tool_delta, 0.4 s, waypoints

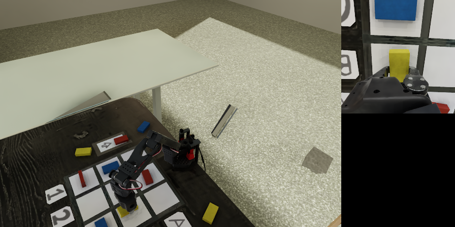R -130 670 349, 2 100 0, -57 1 82, 29. Camera 703, 0 64 77, 100 0 0

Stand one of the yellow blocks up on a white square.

R527525494512547501471
